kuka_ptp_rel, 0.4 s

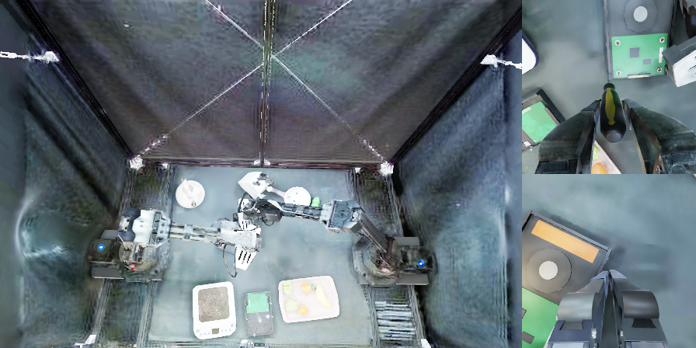R joints -17 39 -12 18 37 142, 136 116 27, -5 47 -88, 99 15 3, 0. L joints 0 17 -1 2 79 -164, -4 52 132, 5 10 -99, 95 -32 1, 20. Camera -234 23 1242, 45 -1 -89, 1 -100 2

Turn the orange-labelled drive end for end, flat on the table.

R: PTP_REL {A1 0.10, A2 1.13, A3 -2.04, A4 1.46, A5 1.28, A6 -0.81}
L: PTP_REL {A1 0.82, A2 1.37, A3 -2.03, A4 -0.62, A5 1.14, A6 -6.36}
L: GRIP(0.1)
